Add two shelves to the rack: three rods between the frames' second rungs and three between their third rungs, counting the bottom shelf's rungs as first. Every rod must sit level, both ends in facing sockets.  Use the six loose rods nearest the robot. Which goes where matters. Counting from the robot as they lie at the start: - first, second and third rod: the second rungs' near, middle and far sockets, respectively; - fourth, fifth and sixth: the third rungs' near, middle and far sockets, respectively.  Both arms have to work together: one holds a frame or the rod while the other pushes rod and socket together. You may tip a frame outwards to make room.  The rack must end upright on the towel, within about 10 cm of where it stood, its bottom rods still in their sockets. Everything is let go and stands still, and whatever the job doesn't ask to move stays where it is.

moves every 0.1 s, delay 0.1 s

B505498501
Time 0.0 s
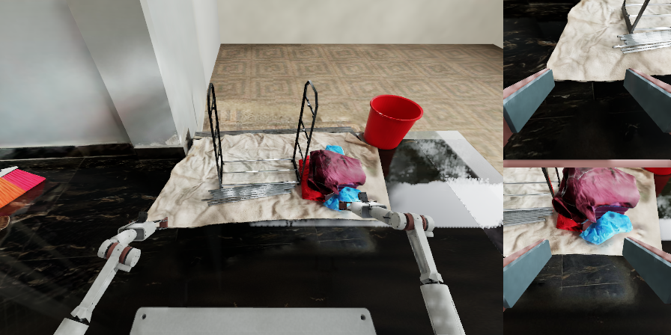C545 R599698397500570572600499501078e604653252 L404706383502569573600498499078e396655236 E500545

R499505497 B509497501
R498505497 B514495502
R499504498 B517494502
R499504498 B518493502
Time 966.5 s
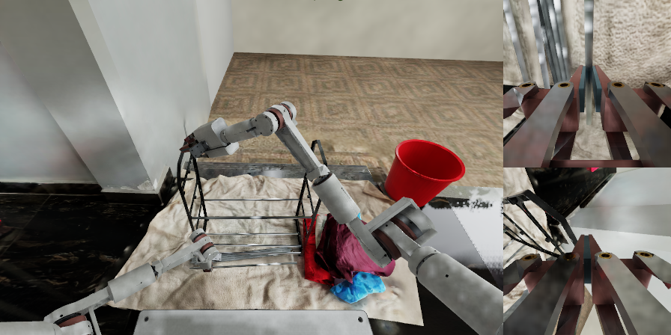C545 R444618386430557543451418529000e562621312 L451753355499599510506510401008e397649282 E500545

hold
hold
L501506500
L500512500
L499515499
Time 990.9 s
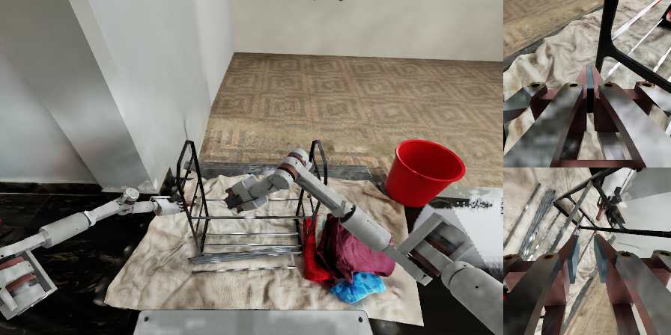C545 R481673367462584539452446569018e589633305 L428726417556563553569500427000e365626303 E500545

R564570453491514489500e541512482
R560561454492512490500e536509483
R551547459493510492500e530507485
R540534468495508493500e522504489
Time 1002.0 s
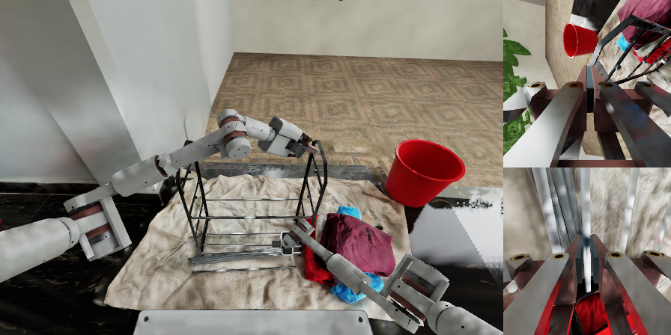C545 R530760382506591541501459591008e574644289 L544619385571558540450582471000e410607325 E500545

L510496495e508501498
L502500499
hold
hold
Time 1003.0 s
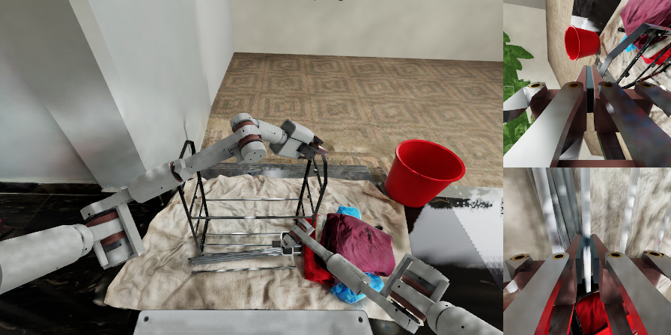C545 R530760382506591541501459591008e574644289 L549622387572558539449582473000e417611322 E500545

L504506503
L503506503
L502507503e508508493
L502506502e509509492
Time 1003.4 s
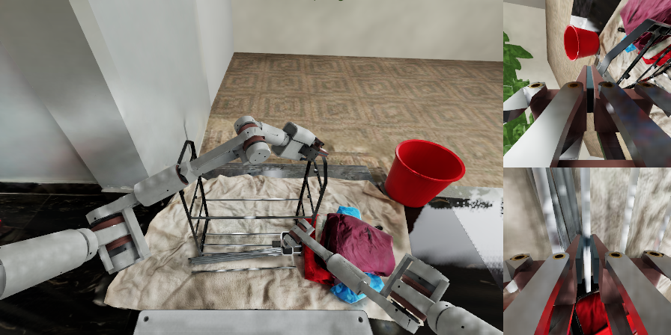C545 R530760382506591541501459591008e574644289 L550624389572557540449582473000e420613321 E500545

L503506501
L502506502
L501505502
L501503501
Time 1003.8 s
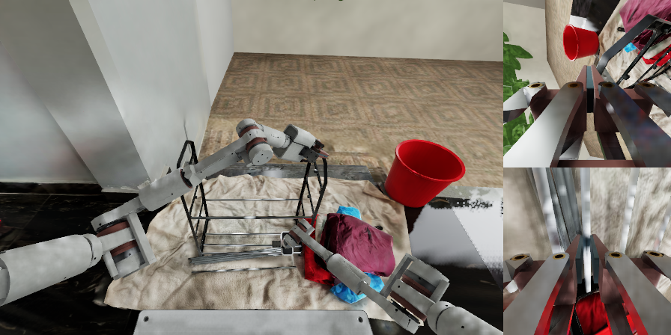C545 R530760382506591541501459591008e574644289 L550626389571558539449582473000e422614319 E500545

L500503500
L499504500
L499504500
L499504499
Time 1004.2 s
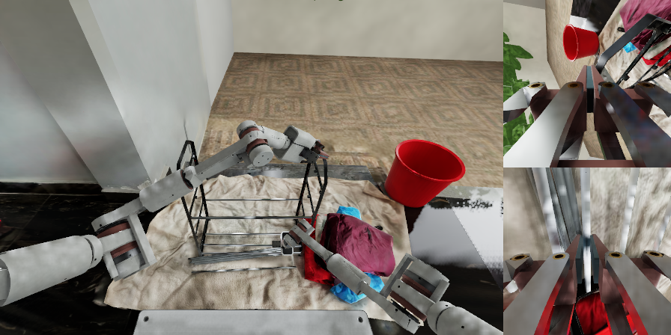C545 R530760382506591541501459591008e574644289 L551627389572557539450582473000e422615318 E500545

L499504499e503506495
L499503499e503506495
L500503499
L499505499
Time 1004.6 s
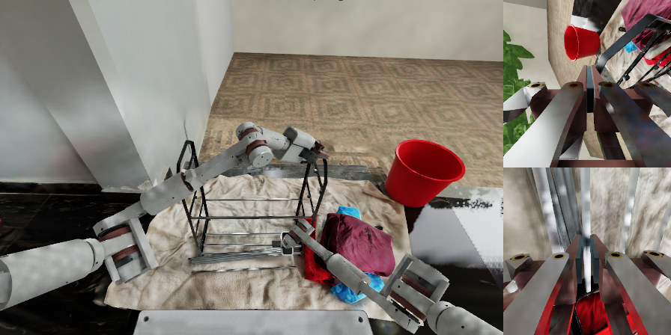C545 R530760382506591541501459591008e574644289 L551627389572556540450583473000e422617317 E500545

L498505499
L498506499
L498506499
L499505499
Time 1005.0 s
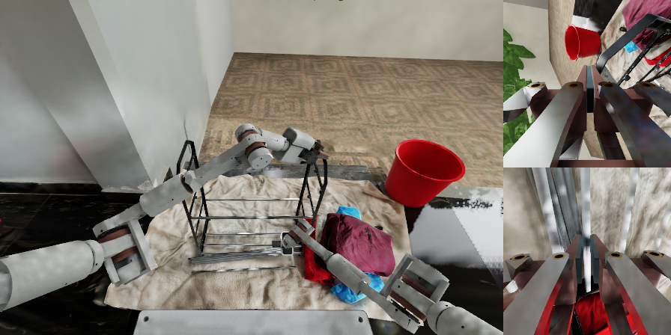C545 R530760382506591541501459591008e574644289 L551627389573556540451583474000e422617317 E500545

L499504500
L499504500
L499504499
L499504499
L499504499
L499504500
L499504500
L499504499
L499504499
L499504500
L499504500
L499504499
L499504500
R500500502500499500493 L499504500
R500500503500497500493 L498504499
R499500503 L498504499
R500500503500498500493 L499504500
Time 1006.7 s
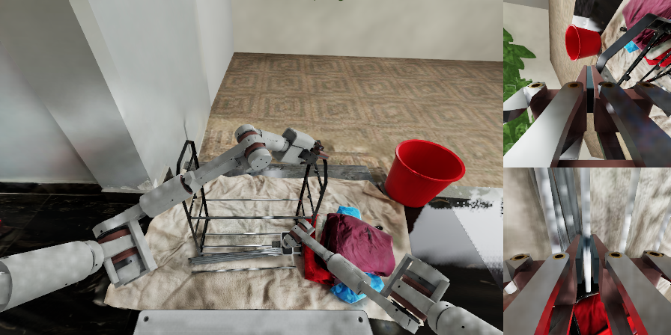C545 R530760383505591541499459591008e575644289 L551627389573555540451583474000e422618317 E500545

R499499504500497500493 L499504500
R500500503 L499504500
R500500503500498500493 L499504500
R500500503500497500493 L499504499
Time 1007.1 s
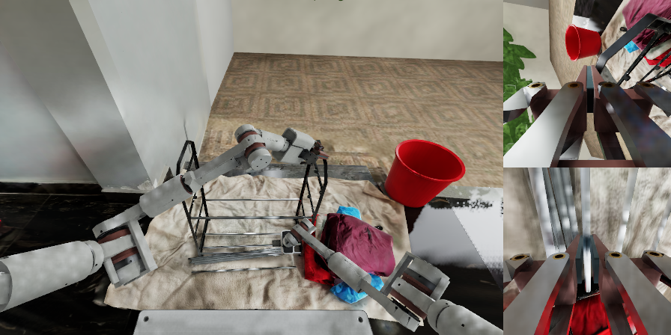C545 R530760384503591541495459591008e575644290 L551627389573555540451583474000e422618317 E500545

R500500502 L499504499
R500500503500498500493 L499504500
R499500504500497500493 L499504500
R500499503 L499504499
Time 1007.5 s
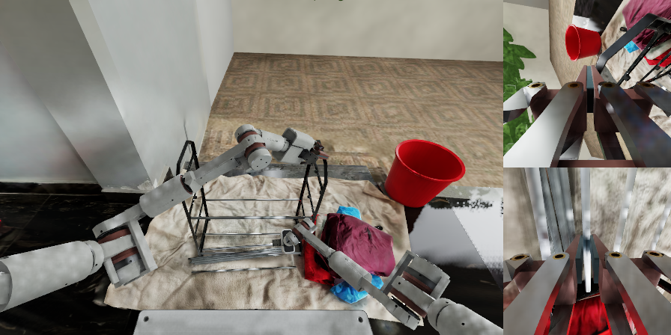C545 R530760385502591541492459591008e575644290 L551627389573555540451583474000e422618317 E500545

L499504500
L499504500
L499504499
L499504499
L499504500
L499504500
L499504499
L498504500
L499504500
L499504499
L499503499
L499504500
L499504500
R500499501 L499504500
R500497502500499499493 L498504500
R500495502 L498504499
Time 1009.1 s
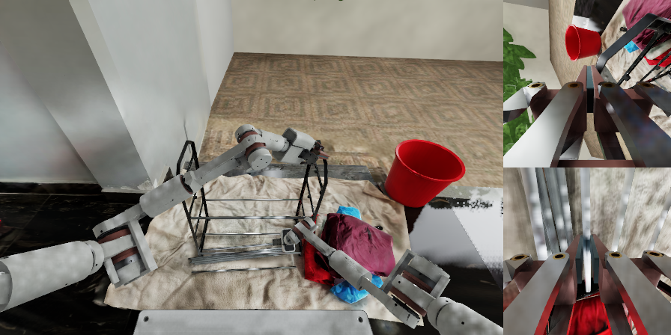C545 R530759386502591541491459591008e575643291 L551627389573555540451583474000e422618317 E500545

R500494502500499499493 L499504499
R500493503500499498493 L499504500
R499491503500499497493 L499504500
R499490502500499497493 L499504499
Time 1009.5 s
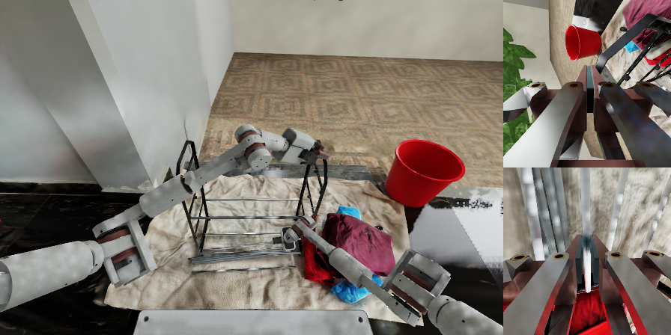C545 R530756387504591541489460591008e575643292 L551627389573555540451583474000e422618317 E500545

R499489502500499497493 L499504499
R499494501 L499504500
R499498501 L499504500
L499504499
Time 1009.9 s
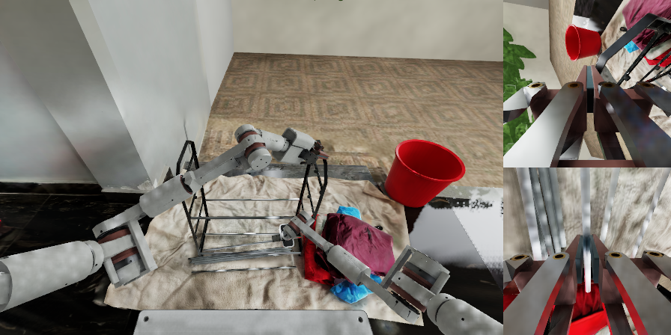C545 R530754387506591541487460591008e576643292 L551627389573555540451583474000e422618317 E500545

L499504499
L499503500
L499504500
L499504500
L499504499
L499504499
L499504500
L498504500
L499504500
L499504500
R504496498501501500493 L499504499
R508491497502502501493 L499503499
R507494498 L499504500
R506494497501502500493 L499504500
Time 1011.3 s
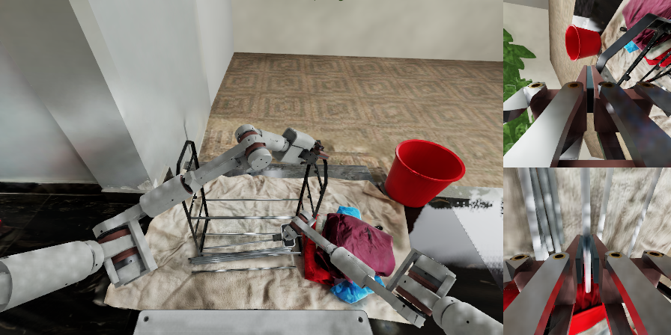C545 R532751387506590543488458590008e579644291 L551627389573555540451583474000e422618317 E500545

R507490496501503501493 L499504499
R504493497 L498504500
R503493497502502501493 L499503500
R500489496503502502493 L499504499
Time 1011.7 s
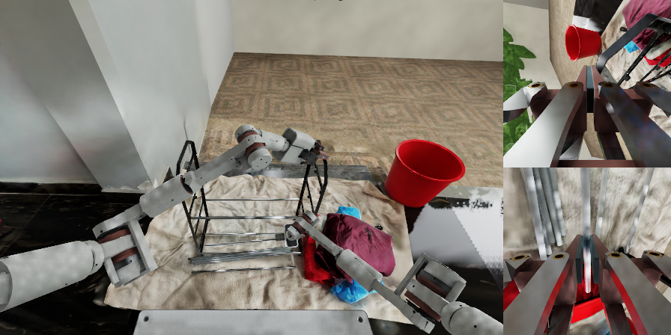C545 R533747386506589544492456590008e584646288 L551627389573555540451583474000e422618317 E500545

R500489495502502503493 L499504499
R500489496502502503493 L499504500
R499488496503502503493 L499504500
R499488495503502503493 L499504499
